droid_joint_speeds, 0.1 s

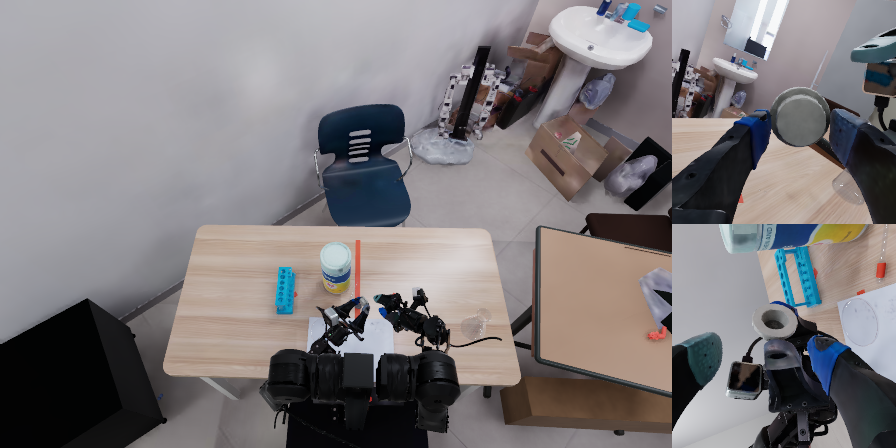R joints -12 9 10 119 76 -26 -68, 258 -63 233, 54 74 -40, -24 -32 -92, 56. L joints 0 -18 43 69 -25 -24 -50, 270 -12 205, 67 -64 37, -74 -56 37, 37. Camera -186 32 1369, 54 3 -84, 3 -100 -2

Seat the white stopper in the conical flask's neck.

[0.01, -0.04, 0.01, -0.02, 0.03, -0.12, -0.08, 0.39, -0.15, 0.11, 0.07, -0.29, 0.16, -0.12, -0.43, 0.68]
